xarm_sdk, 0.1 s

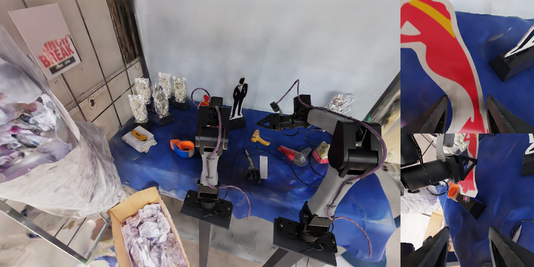R 353 42 233, 9 90 -43, 71 -36 -61, 43. L 422 287 157, 77 22 -60, 26 -96 -2, 40. Camera -369 103 765, 71 24 -66, 32 -95 0
right.set_servo_cartesian([352.7, 42.0, 233.4, -125.4, -42.0, 19.6])
right.set_gripper_position(404)
left.set_servo_cartesian([421.9, 287.0, 156.8, -177.9, -53.3, 13.5])
left.set_gripper_position(382)

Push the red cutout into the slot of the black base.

right.set_servo_cartesian([361.8, 80.3, 234.1, -118.7, -46.4, 22.7])
right.set_gripper_position(397)
left.set_servo_cartesian([421.7, 291.6, 207.5, -171.2, -66.2, 2.1])
left.set_gripper_position(0)
